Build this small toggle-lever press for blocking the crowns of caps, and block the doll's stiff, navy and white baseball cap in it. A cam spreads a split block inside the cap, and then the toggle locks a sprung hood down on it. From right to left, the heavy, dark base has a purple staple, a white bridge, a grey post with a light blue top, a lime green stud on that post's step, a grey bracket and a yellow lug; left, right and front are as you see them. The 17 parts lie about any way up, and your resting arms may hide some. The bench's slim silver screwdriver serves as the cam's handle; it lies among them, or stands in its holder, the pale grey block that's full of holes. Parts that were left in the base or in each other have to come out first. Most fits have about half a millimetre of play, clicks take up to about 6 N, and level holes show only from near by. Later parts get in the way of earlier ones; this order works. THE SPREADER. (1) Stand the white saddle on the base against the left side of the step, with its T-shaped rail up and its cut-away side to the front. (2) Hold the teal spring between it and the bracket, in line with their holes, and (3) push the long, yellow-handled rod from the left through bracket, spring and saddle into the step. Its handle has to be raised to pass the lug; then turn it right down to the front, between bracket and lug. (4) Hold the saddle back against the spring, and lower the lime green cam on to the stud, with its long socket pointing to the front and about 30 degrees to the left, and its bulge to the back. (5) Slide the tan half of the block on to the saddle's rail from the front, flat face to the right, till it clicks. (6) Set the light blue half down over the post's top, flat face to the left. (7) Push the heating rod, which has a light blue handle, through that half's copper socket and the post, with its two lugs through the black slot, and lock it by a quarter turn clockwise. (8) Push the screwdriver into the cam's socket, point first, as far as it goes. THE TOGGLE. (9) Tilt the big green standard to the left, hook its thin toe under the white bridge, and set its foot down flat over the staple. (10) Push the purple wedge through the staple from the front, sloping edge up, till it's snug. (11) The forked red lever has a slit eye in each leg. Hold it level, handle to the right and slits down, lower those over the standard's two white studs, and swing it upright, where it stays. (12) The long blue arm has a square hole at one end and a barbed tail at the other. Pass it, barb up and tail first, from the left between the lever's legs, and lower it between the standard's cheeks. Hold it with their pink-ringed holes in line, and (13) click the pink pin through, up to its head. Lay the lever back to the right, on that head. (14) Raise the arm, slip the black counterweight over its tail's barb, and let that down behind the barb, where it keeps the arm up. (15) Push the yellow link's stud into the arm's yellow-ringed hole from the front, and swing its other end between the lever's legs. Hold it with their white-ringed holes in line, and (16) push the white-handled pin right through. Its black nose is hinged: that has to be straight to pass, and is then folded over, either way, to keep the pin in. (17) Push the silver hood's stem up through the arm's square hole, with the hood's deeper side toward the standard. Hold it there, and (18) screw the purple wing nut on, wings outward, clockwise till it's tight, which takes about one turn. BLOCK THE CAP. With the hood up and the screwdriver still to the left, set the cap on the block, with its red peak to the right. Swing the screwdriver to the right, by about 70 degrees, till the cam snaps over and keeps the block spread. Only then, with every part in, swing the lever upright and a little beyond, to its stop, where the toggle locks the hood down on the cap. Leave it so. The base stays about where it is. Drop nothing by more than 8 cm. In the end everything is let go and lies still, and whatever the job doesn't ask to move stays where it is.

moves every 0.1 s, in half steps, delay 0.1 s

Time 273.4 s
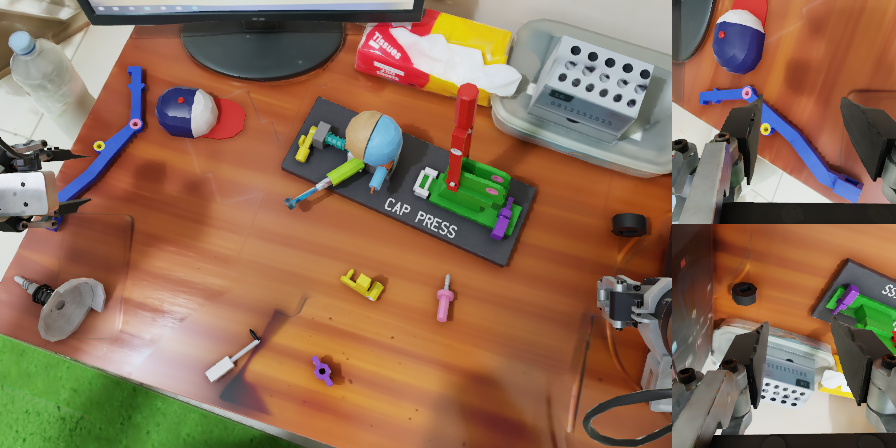C572 R574657286511591540401510503038e611552188 L427682325542580544507545411049e347600219

L477526514492466481500e502522484
L479526511491466482500
L479524513491468482500
Re483472505 L479526513491466482500
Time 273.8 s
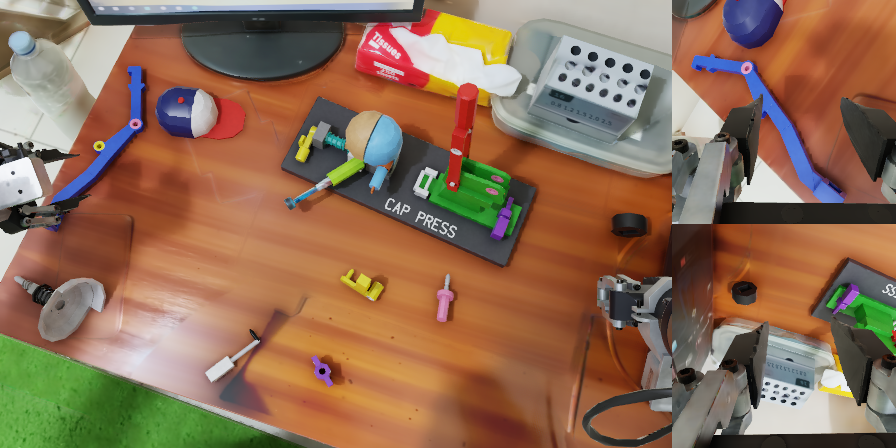C572 R574657286511591539401511503038e609548189 L423687329542576549536536414049e347604217

Re481468506 L479526511491466482500
L480526510491468482500
L480526510491466482500
L482526509491466482500
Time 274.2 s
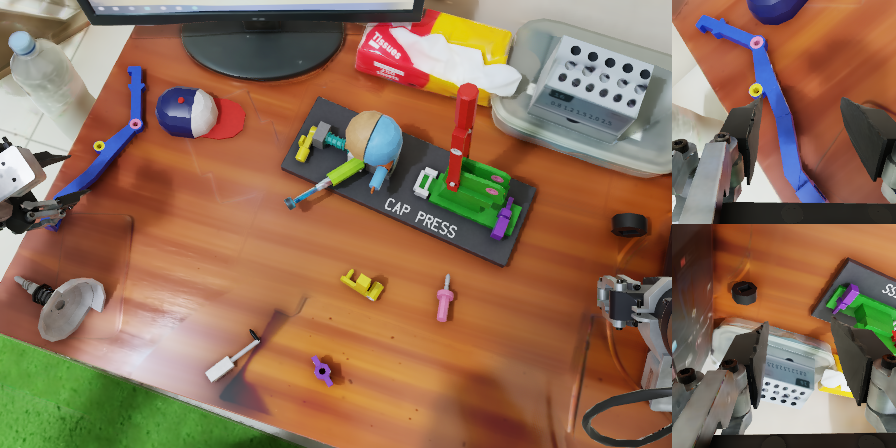C572 R574657287511591540401511502038e607545190 L419692331539575554560524424049e348606216

Re483476505 L486526508492468480500e502508499
Re481472508 L486524508492470481500e501504502
L489518505494482492500
L493514503496488495500
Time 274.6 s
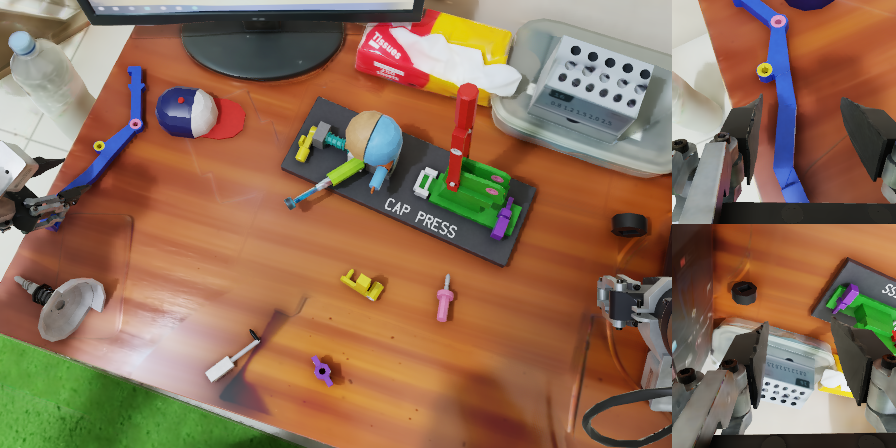C572 R574657287511591540401511502038e606543190 L417696333537573557575513435049e348608215

L493514505497488493500
L493516503497488493500
Re483476507 L491516504498488494500e498488512
Re481476508 L493514505498490494500e498484516
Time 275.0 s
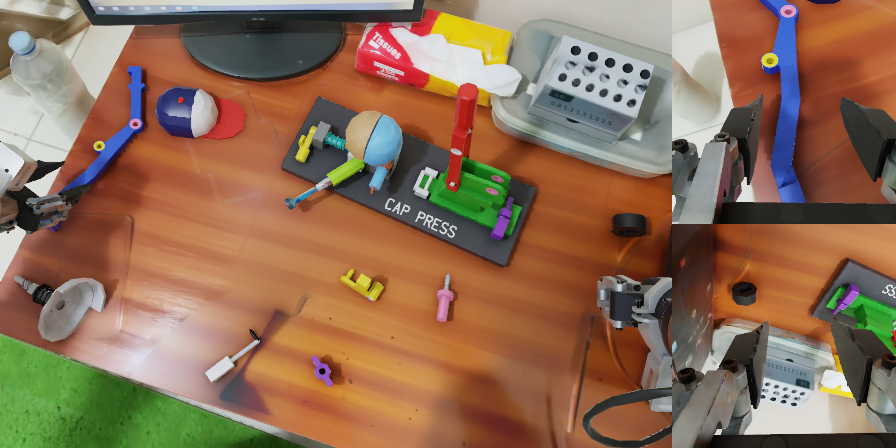C572 R573657287510591540401510503038e605542190 L416698334535572559581508443049e349609216

L492516501496490495500
L494512500497494497500
L496502502
hold
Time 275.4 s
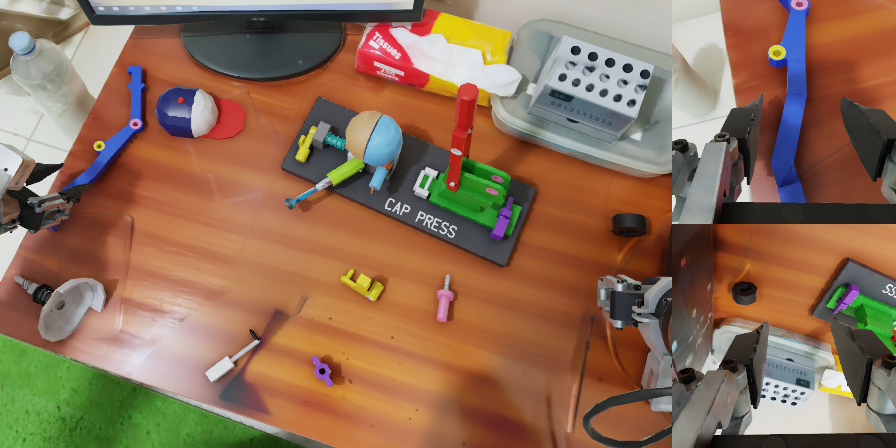C572 R574657287511591540401511503038e603540191 L415701334534573559584505445049e348608217

hold
hold
hold
hold
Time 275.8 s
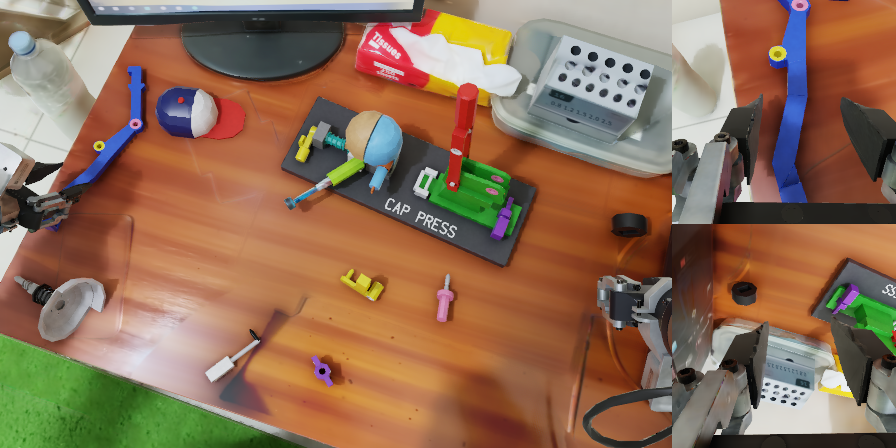C572 R574657286511591540401511503038e603539191 L415700334534573559584505445049e348608218

hold
L507516512
L513528521
L511524521
L507520517
L507516517
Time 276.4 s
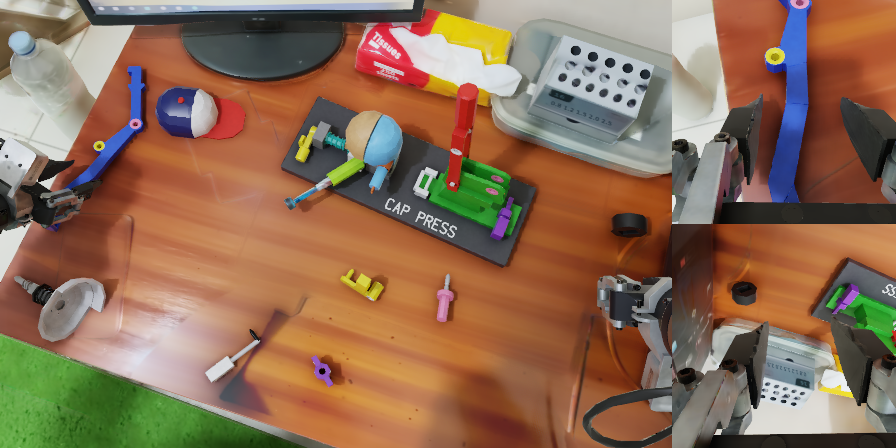C572 R574657286511591540401511503038e603539191 L417705337535573559584505445049e349606225

L504514516
L503512512
L502508510
L504508509
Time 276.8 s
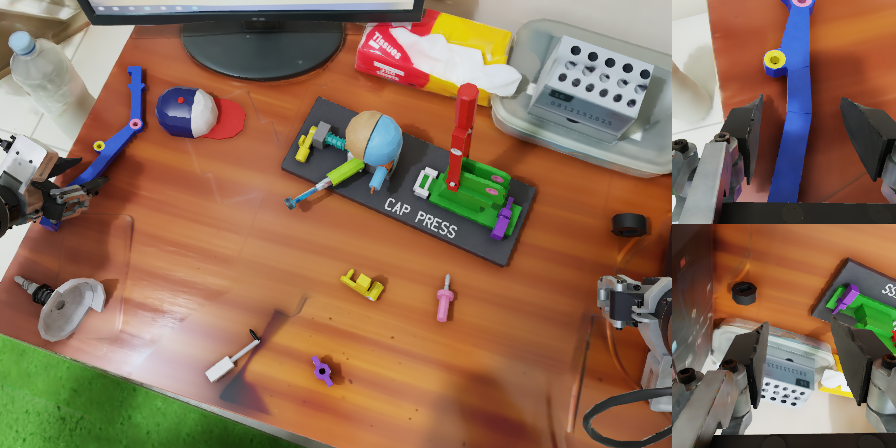C572 R574657286511591540401511503038e603539191 L418708340535573559584505445049e350607229

L504510509
L504512509
L503508507
L502502504
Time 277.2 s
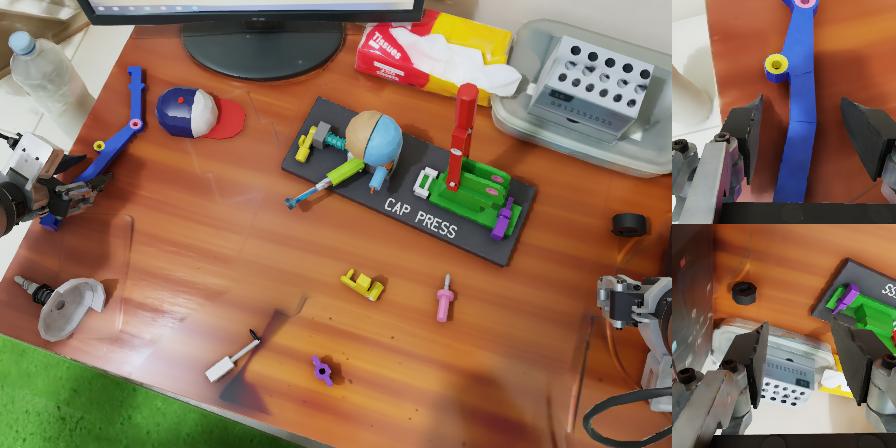C572 R574657286511591540401511503038e603539191 L419709341534573559584505445049e350610230

hold
hold
hold
L502500499500500500460
L502500499500500500460
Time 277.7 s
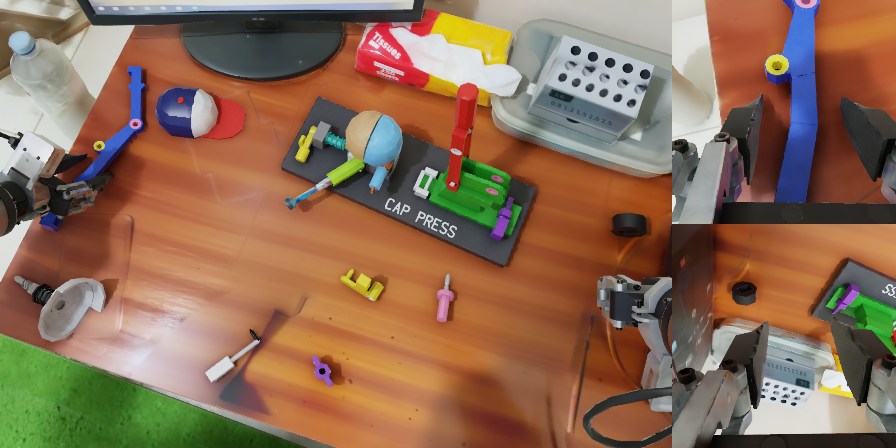C572 R574657286511591540401511503038e603539191 L419710342534573559584505445041e350610230

L502500499500500500460
L502500499500500500478
L502500499500500500485
L500500500500500500485
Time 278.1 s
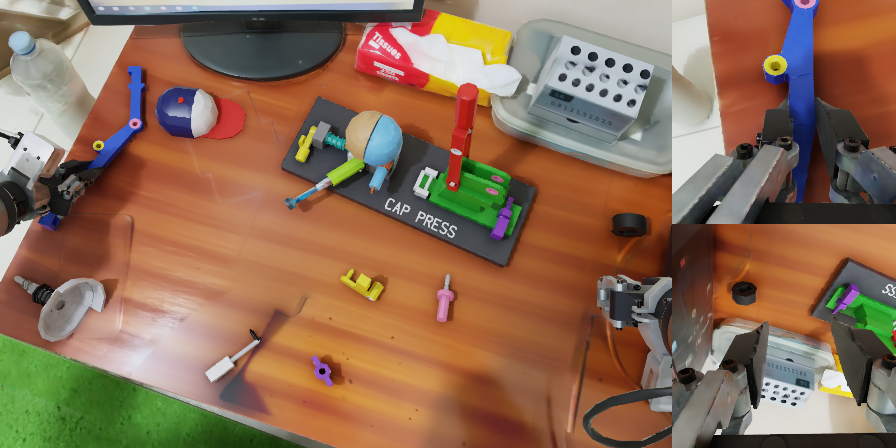C572 R574657286511591540401511503038e603539191 L419710342534573559584505445015e350609230

L500500500500500500485
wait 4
L502470499
L503438501
L523426508513512505490
L540440507522520511490
L546462501523524510490
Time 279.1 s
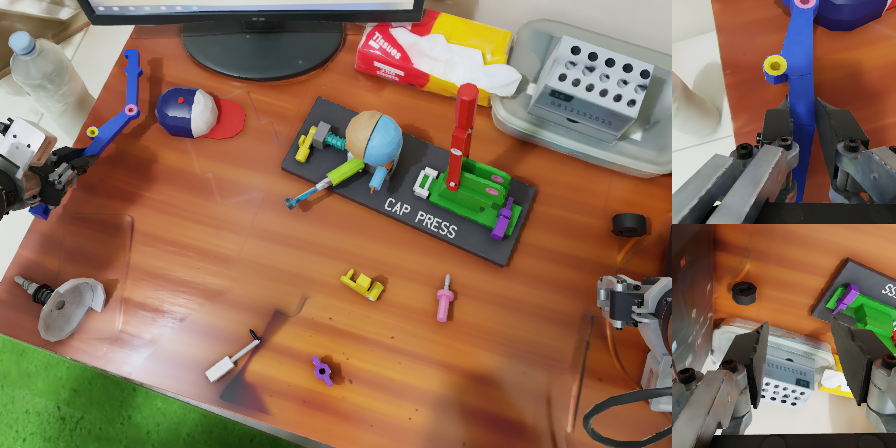C572 R574657286511591540401511503038e603539191 L422698342535570562580512441015e349602231

L544466506528524510490
L541474505526524511490
L544478501524524512490
L545476505527526513490
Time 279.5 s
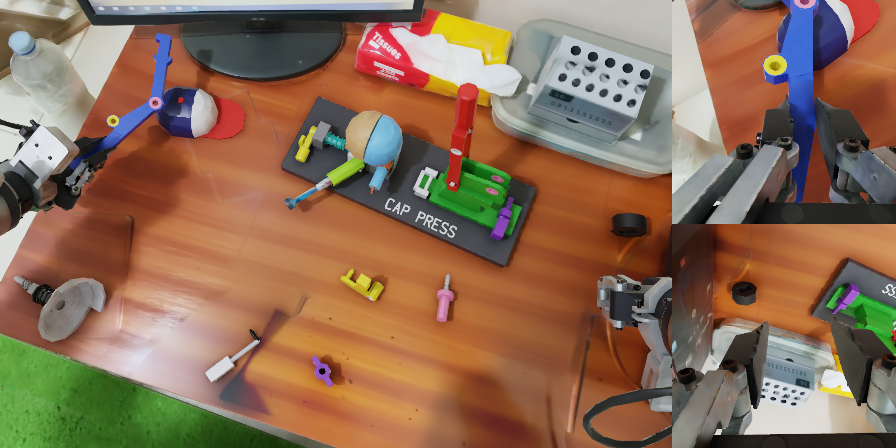C572 R574657286511591540401511503038e603539191 L429693343540562567569528433015e349600232

L548474506526526511490
L548476506526524511490
L551474507526524511490e502552484
L554476506526524511490
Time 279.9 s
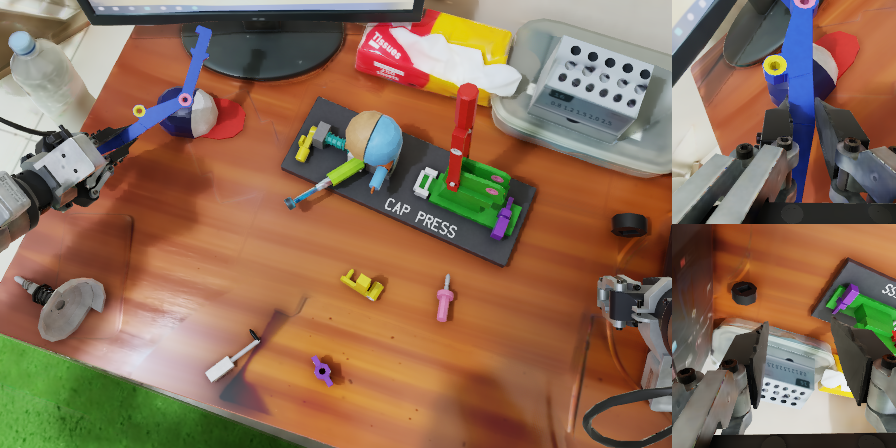C572 R574657286511591540401511503038e603539191 L440688344549551570551549429015e350601235

L553474508528522510490
L553476508526522511490
L555476508525524509490
L554472510526524511490
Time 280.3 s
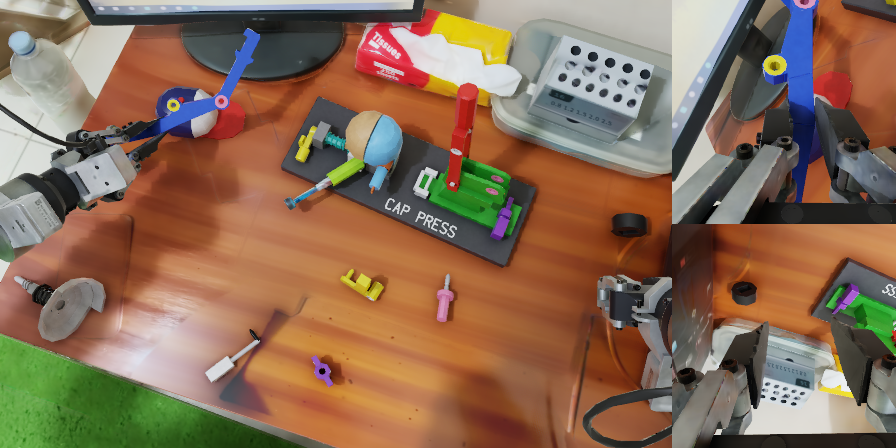C572 R574657286511591540401511503038e603539191 L451683346558542570534566433015e352612233

L552478511526522511490
L554476510526524511490
L553478508526524511490
L552476511526524511490
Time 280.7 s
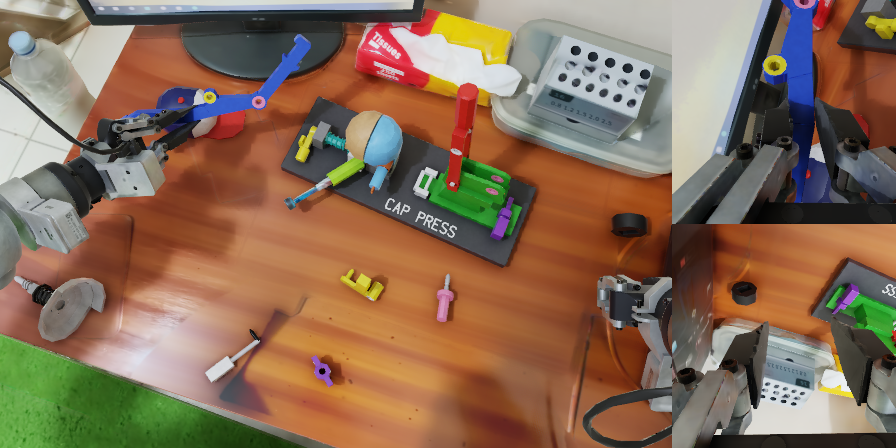C572 R574657286511591540401511503038e603539191 L463678347566534567517580443015e355620235

L554480510526522511490
L550480512526522511490
L551482507526524511490
L548482511526524511490
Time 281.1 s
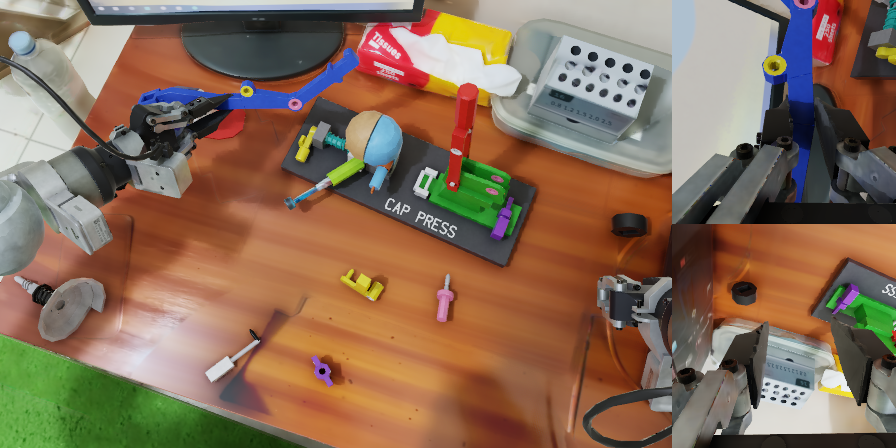C572 R574657286511591540401511503038e603539191 L472674348574528561503590456015e358626238

L548484511526522511490
L545486510526522511490
L544488508526524511490
L541488511526522511490
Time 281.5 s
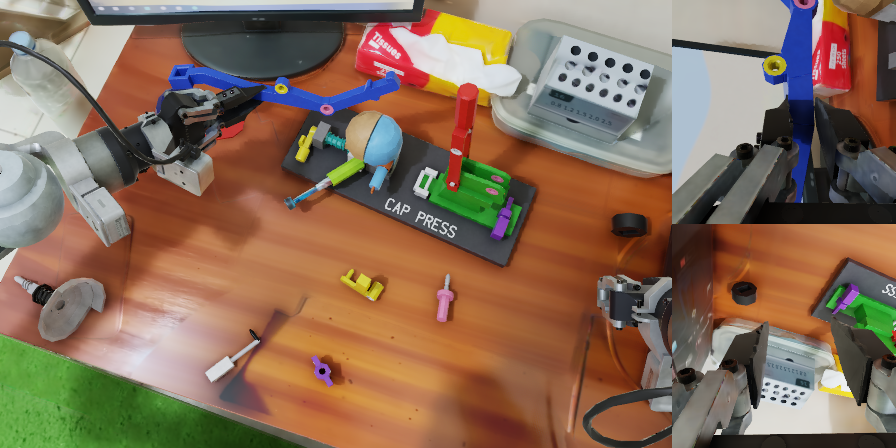C572 R574657286511591540401511503038e603539191 L483671349582523553489596474015e363632243

L538488513526522511490
L521494509516514507490
L516496508513512505490
L523498504518516508490
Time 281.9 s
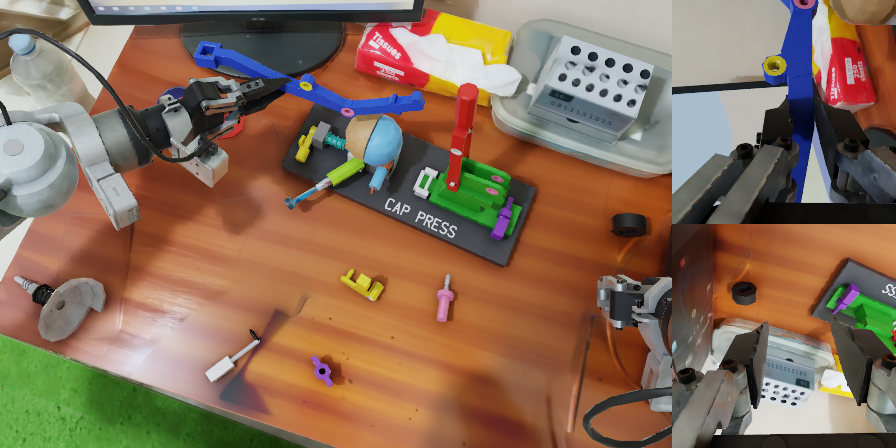C572 R574657286511591540401511503038e603539191 L489670350587522544480598491015e368636248

L522496506516512507490
L514500507510508504490
L515500505510508504490
L515500505508508503490
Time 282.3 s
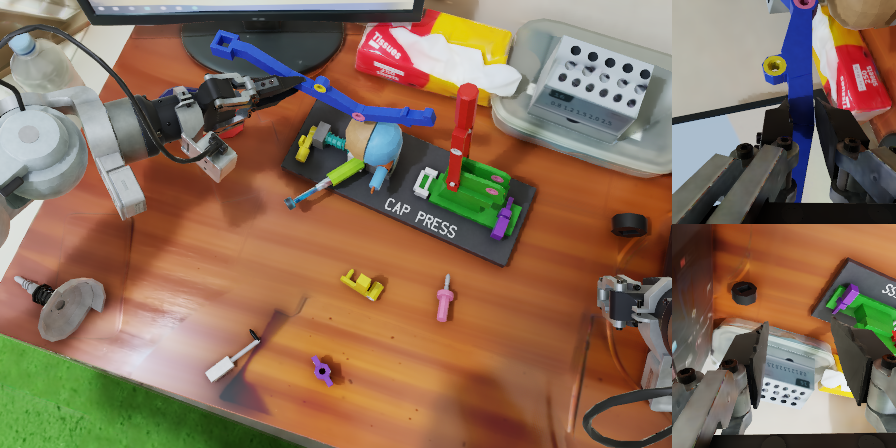C572 R574657286511591540401511503038e603539191 L494669351590521539475597504015e371638251

L514500503508508503490
L512500504508508503490
L512502504508508503490
L509500505505504502490e502488516
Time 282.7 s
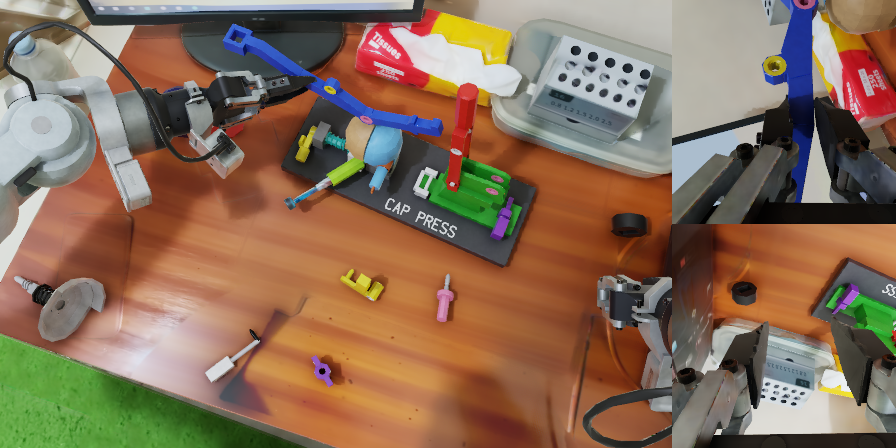C572 R574657286511591540401511503038e603539191 L497669351591521535474596510015e373638253

L503500503e498486512
hold
hold
hold
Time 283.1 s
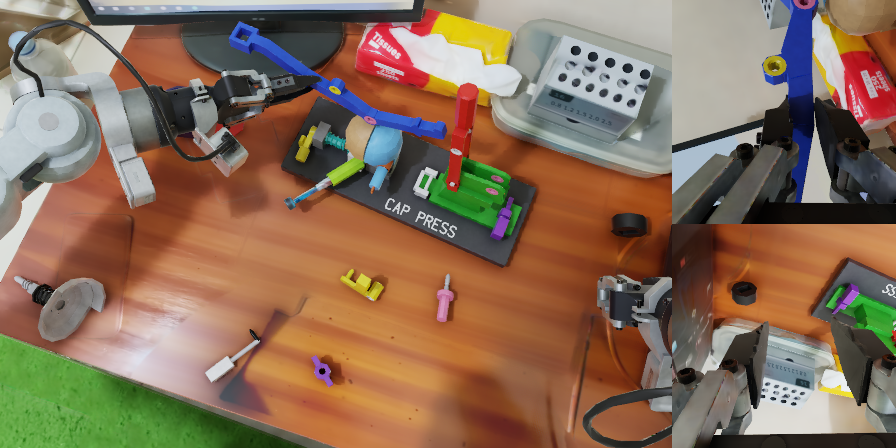C572 R574657286511591540401511503038e603539191 L498669351592522534473596512015e374637255

L497498503
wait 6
L525500488
L550498475
L571498462
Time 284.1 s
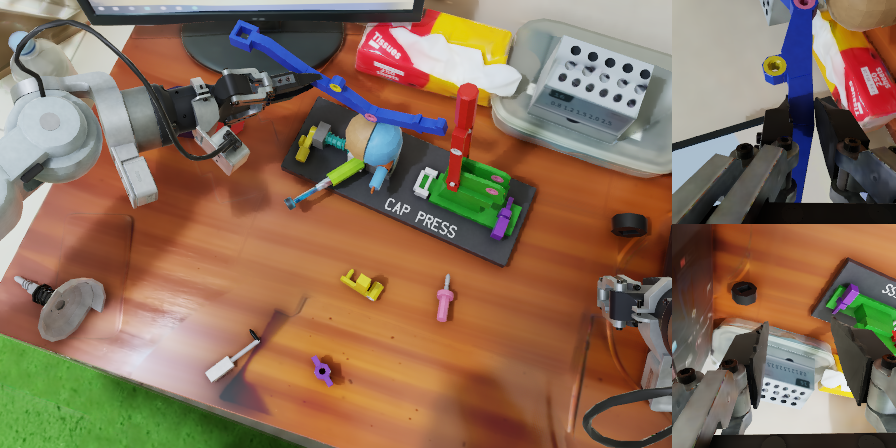C572 R574657286511591540401511503038e603539191 L499669351591522535472595512015e374638255

L570500460
L567500464
L567500464
L567500464
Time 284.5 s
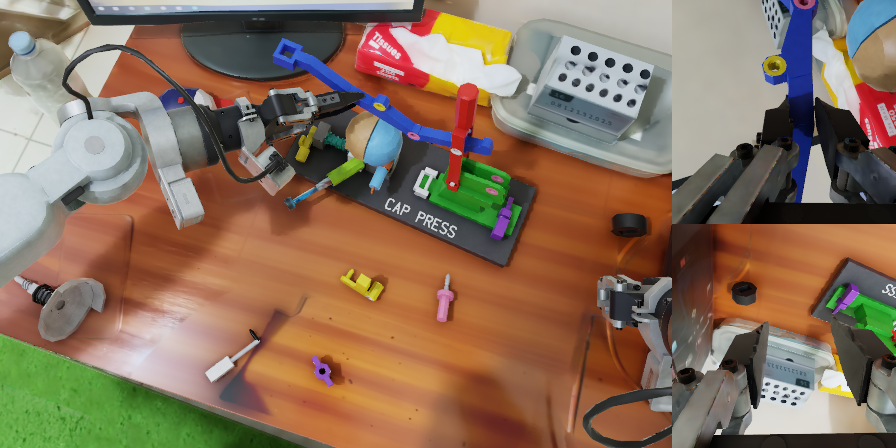C572 R574657286511591540401511503038e603539191 L512670345591522535473596512015e379642256

L567498464
L565498465
L561498469
L543498478
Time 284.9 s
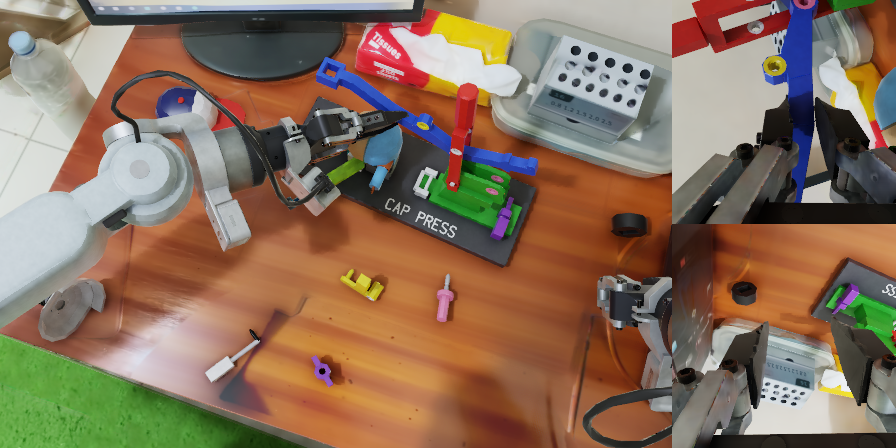C572 R574657286511591540401511503038e603539191 L524670339591522535473596512015e384647257

L534498482
L530498483
L531498481
L526498485
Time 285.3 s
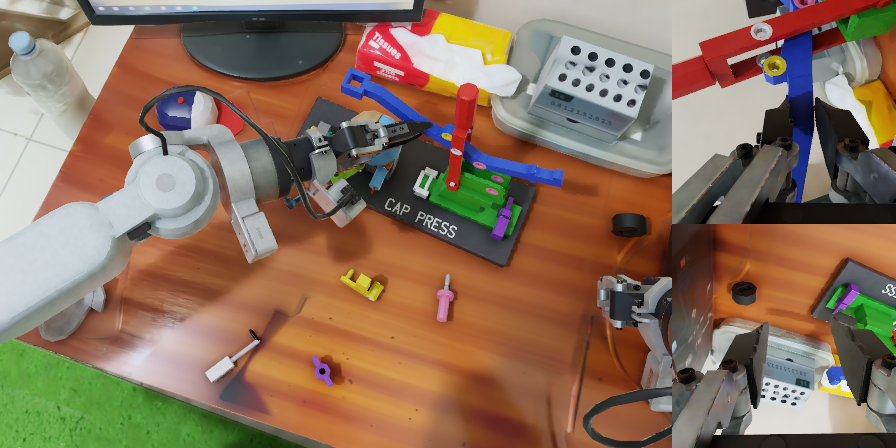C572 R574657286511591540401511503038e603539191 L531670335591522534473596512015e388650258

L521500489
L516500491
L513502490
L513504490
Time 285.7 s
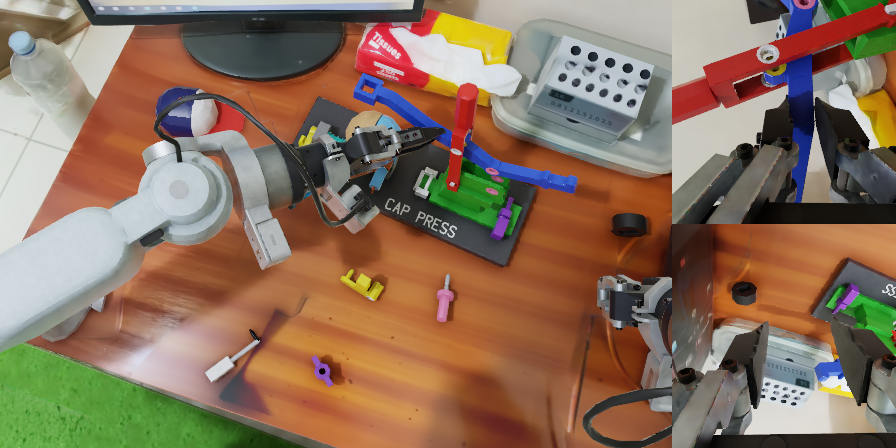C572 R574657286511591540401511503038e603539191 L534670334591522535473596512015e390651258

L514506488
L513508488
L507506491
L506504493
